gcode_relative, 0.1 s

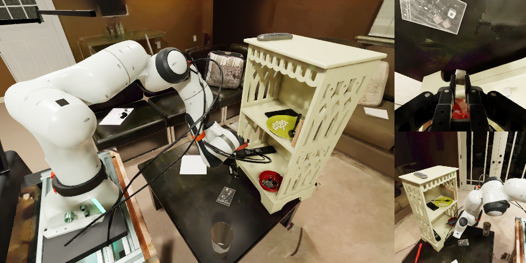R 623 -7 129, 36 -29 -88, 63 78 0, 15. Camera 101 -499 915, 40 70 -59, 86 -51 -2

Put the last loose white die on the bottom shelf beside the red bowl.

G91 G1 X19.2 Y-2.6 Z-1.4 A0.3 B-0.1 C0.9 S0.0
